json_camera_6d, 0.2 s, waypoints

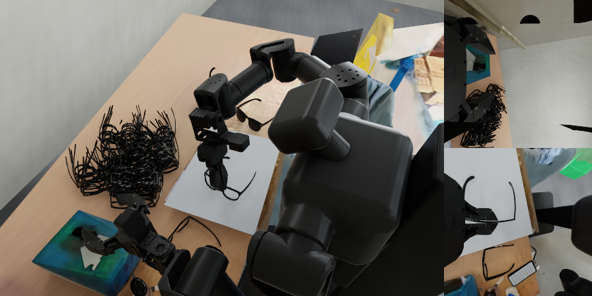R -4 127 1071, 17 81 55, -56 55 -63, 7. L -316 164 834, -82 -24 52, 54 -63 56, 108. Camera 1008, 1 -64 -77
{"right": {"position": [-0.004, 0.127, 1.071], "rotation": [0.812, 0.199, -0.549, -0.557, 0.545, -0.626], "gripper": 0.007}, "left": {"position": [-0.316, 0.164, 0.834], "rotation": [-0.193, -0.738, -0.647, 0.542, -0.630, 0.557], "gripper": 0.108}}

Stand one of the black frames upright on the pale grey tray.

{"right": {"position": [-0.004, 0.131, 1.076], "rotation": [0.812, 0.198, -0.549, -0.557, 0.547, -0.626], "gripper": 0.000}, "left": {"position": [-0.316, 0.164, 0.834], "rotation": [-0.193, -0.738, -0.647, 0.542, -0.630, 0.557], "gripper": 0.108}}
